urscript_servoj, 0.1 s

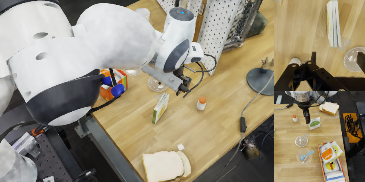R joints -47 39 44 -115 -38 138 4, 599 -43 134, 1 1 -100, -25 97 1, 74. Camera 147 -454 944, 35 47 -81, 81 -59 0
servoj([-0.8244, 0.6733, 0.7703, -2.0022, -0.6627, 2.4102, 0.0750])
rq_move(41)

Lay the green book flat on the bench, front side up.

servoj([-0.8983, 0.6380, 0.7690, -2.1451, -0.7319, 2.4988, 0.0228])
rq_move(112)
